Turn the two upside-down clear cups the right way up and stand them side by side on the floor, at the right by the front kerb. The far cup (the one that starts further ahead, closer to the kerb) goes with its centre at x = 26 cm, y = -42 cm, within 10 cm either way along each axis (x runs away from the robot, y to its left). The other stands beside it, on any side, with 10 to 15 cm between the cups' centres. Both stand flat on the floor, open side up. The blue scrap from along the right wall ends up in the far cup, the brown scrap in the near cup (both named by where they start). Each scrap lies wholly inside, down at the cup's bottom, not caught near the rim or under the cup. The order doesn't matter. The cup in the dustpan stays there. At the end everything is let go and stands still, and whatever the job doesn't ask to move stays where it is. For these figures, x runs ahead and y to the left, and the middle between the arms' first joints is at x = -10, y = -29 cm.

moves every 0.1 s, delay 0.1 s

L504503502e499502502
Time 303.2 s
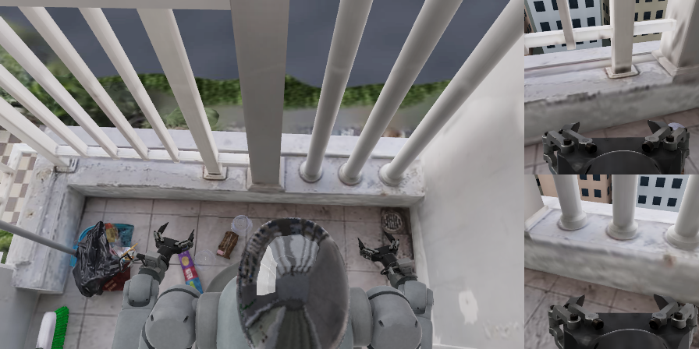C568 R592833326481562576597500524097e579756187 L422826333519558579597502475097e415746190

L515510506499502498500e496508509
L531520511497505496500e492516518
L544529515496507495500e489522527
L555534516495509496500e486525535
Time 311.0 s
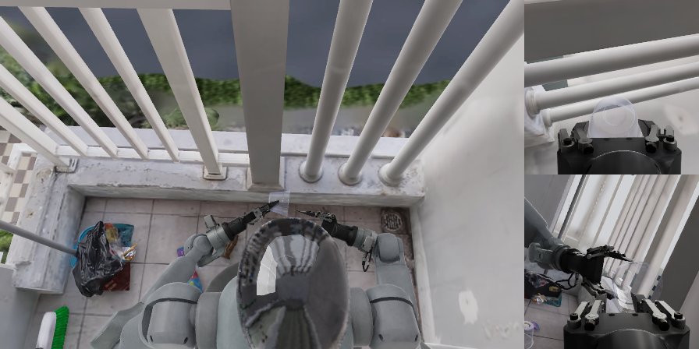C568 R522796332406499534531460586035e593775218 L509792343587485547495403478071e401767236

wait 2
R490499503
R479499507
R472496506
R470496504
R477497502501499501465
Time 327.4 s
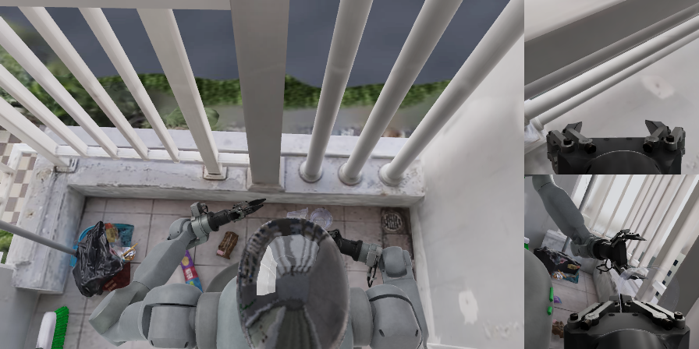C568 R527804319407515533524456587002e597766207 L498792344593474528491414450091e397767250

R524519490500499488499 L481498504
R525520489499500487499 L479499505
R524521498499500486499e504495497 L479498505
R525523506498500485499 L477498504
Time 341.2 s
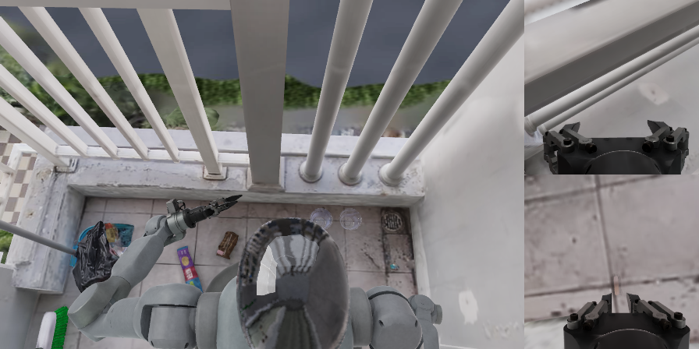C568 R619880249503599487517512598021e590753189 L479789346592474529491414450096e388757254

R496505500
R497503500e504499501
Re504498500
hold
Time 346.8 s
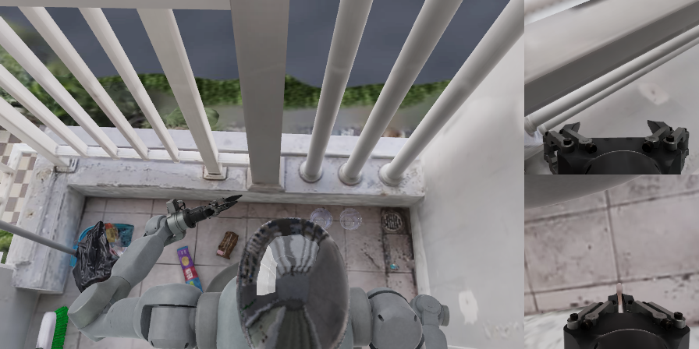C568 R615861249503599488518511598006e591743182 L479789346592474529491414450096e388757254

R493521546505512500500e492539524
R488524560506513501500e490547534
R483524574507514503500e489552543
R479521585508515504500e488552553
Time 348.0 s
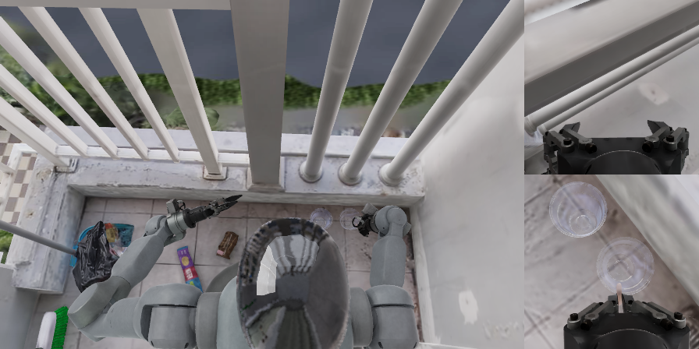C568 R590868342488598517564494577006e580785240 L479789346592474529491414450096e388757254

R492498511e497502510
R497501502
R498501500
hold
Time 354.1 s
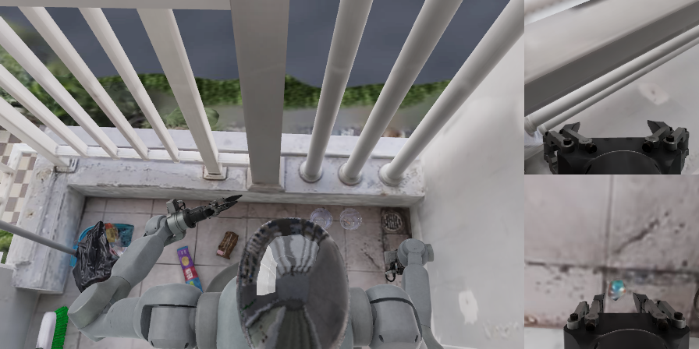C568 R628882303512599501495500600040e599773221 L479789346592474529491414450096e388757254

R501506500
R501506500
R501506500
R500505500
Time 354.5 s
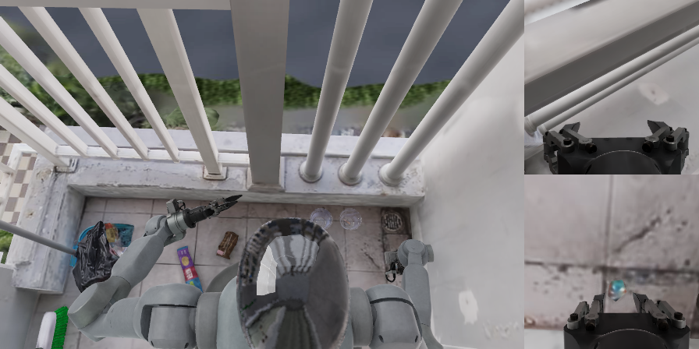C568 R629884303512599501495500600040e599773222 L479789346592474529491414450096e388757254

R500506500
R500507501
R500506500
R499506500
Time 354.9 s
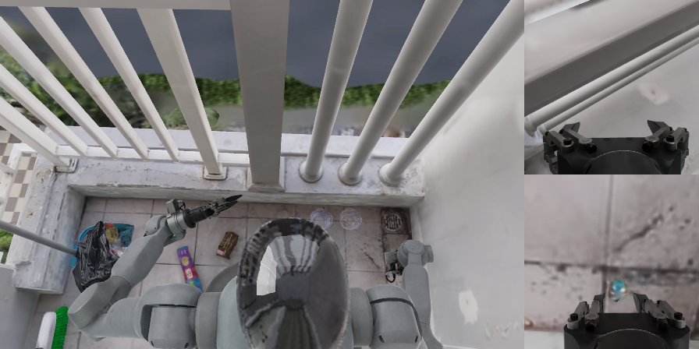C568 R629886303513599501495500600040e599773223 L479789346592474529491414450096e388757254

R499507500
R499506500
R498505500
R498504501
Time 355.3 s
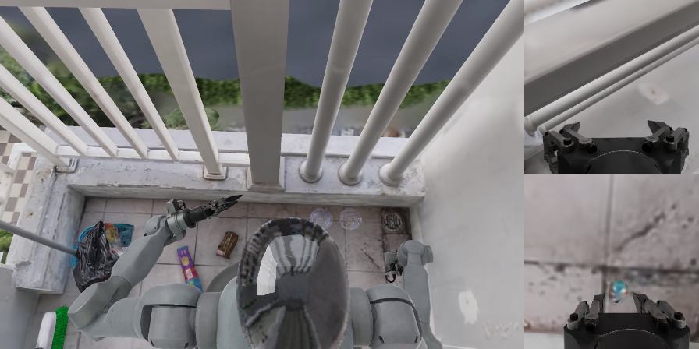C568 R630888303513599501495500600040e599774223 L479789346592474529491414450096e388757254

R497504501
R497504500
R497504500
R498504500
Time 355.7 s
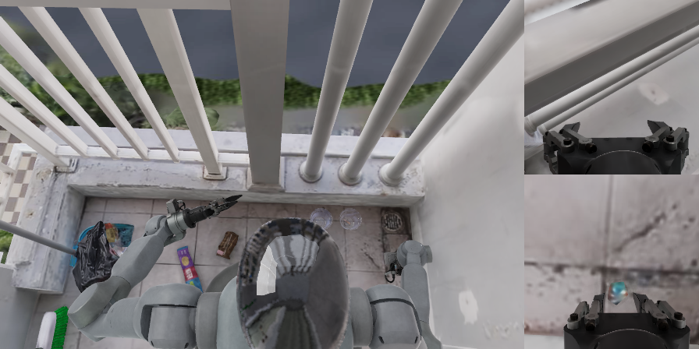C568 R630889303513599501495500600040e599774224 L479789346592474529491414450096e388757254

R498504500
R500500500
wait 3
R500501500500500500495
R500501500500500500495
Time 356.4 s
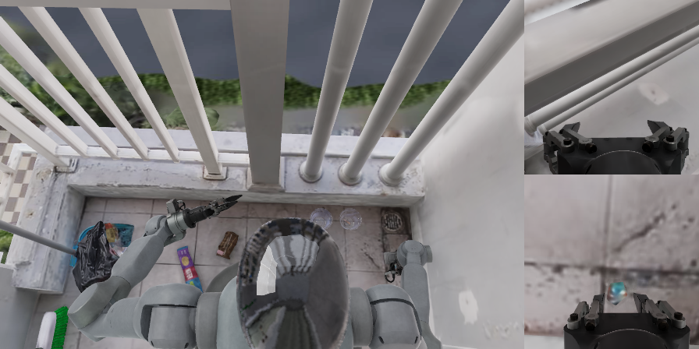C568 R630889303512599501495500600040e599774224 L479789346592474529491414450096e388757254

R500501500500500500494
R500501500500500500494
R500501500500500500494
R499501501500500500494
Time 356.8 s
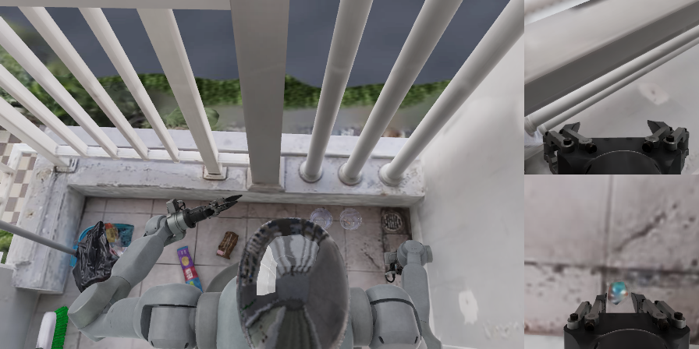C568 R630889303513599501495500600034e599774224 L479789346592474529491414450096e388757254

R499501501500500500494
R499501501500500500494
R499501501500500500494
R499501501500500500494
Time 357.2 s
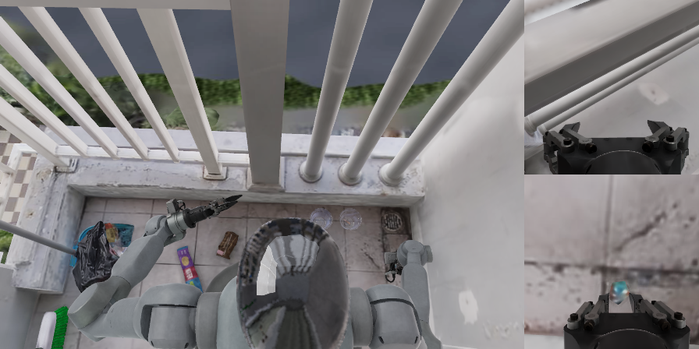C568 R630889303513599500495500600028e599774224 L479789346592474529491414450096e388757254

R498490500500500500495
R496479500500500500495
R495459502501500500507
R495444504
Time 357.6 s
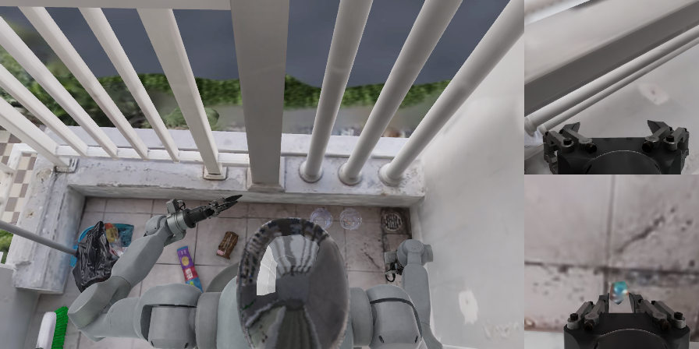C568 R629883302512599499495501600028e599773222 L479789346592474529491414450096e388757254

R496439506
R496441506
R498465504e511489492
R501487505e509493497
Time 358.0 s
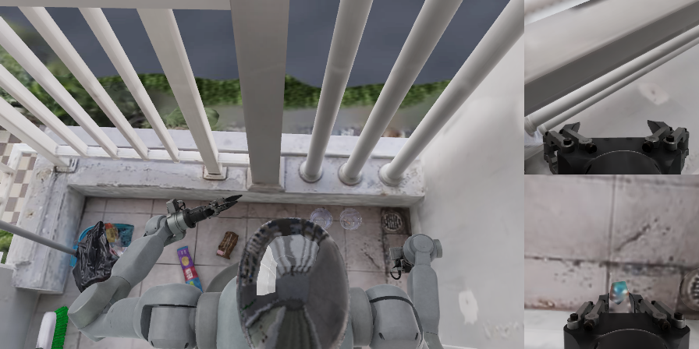C568 R626862303512599500496501600028e601769216 L479789346592474529491414450096e388757254

R501499500
hold
R493502505501500501500e500501502
R475507519502501504500e500506510
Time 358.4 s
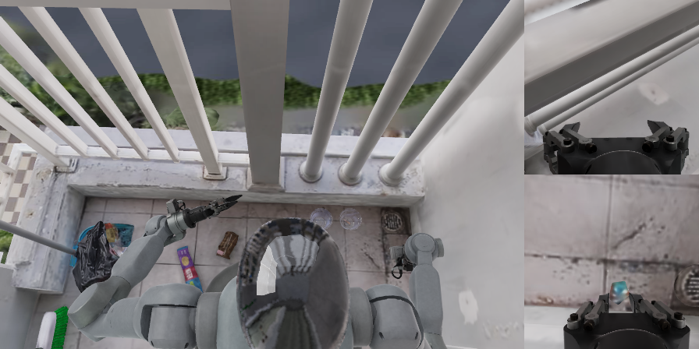C568 R626861304512599501495500600028e603768216 L479789346592474529491414450096e388757254

R452512537504503508500e499512523
R433515550505504510500e498516533
R420515556505504512500e498517540
R411512558504503512500e497517546
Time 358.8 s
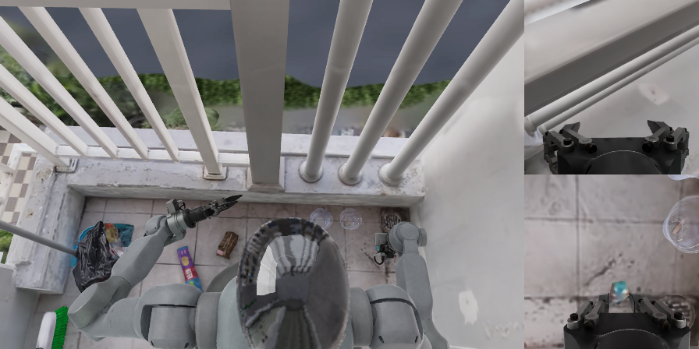C568 R606865320501600507502493600028e603772226 L479789346592474529491414450096e388757254

R412508554503503510500e497514550
R416504548502502509500e498510550
R427501538500501507500e498507547
R443499529499501504500e498504541
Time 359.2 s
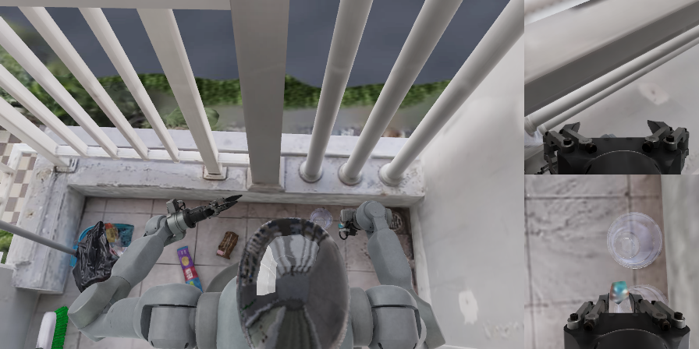C568 R572867341488599511509490599028e602778245 L479789346592474529491414450096e388757254

R458499520e498501531
R475500510e499500518
R489501503e499500506
R496501500
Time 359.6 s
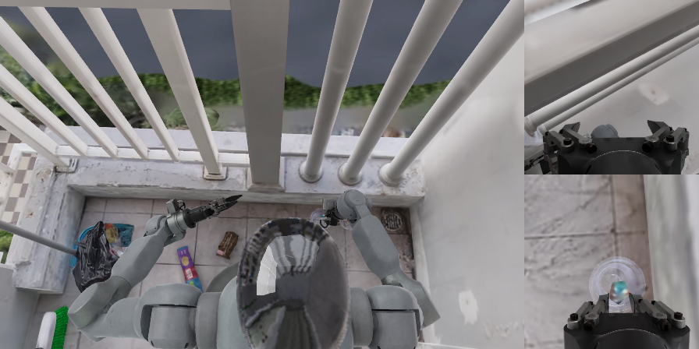C568 R558866348486598511510491599028e601778257 L479789346592474529491414450096e388757254

R498500500
R498500500
R498500500
R498499500
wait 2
R498506501500500501490
R497513502
R498521501
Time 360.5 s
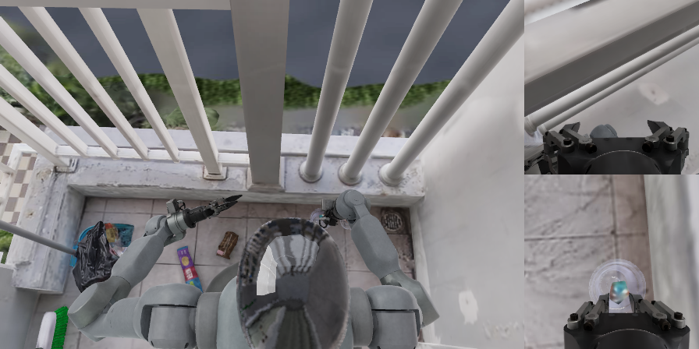C568 R557868349485598511510491599028e600779257 L479789346592474529491414450096e388757254

R497524501
R497525500
R497525501
R497522501
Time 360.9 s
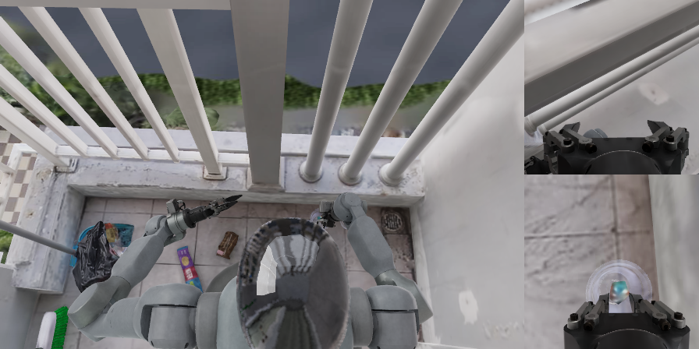C568 R556877349485598511510491599028e597780259 L479789346592474529491414450096e388757254

R497519500
R499510500500500500514
R500503500500500500510
R500500501500500500507
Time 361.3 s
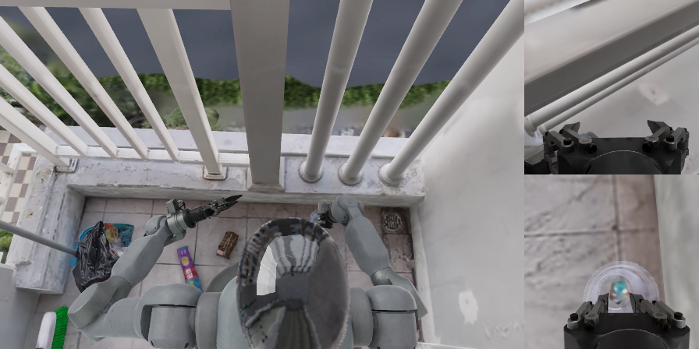C568 R555883350485598511510491599033e594781260 L479789346592474529491414450096e388757254

hold
hold
hold
R502491499
R503482498
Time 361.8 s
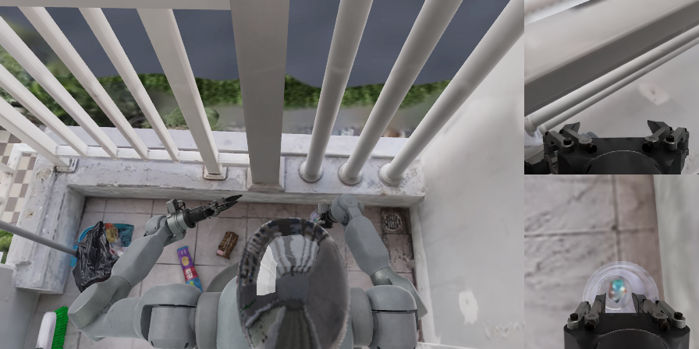C568 R555882350484598510510491599036e595781259 L479789346592474529491414450096e388757254

R507468497501500499506
R510459495501500499506
R512454495501500500522
R514454494501500500520
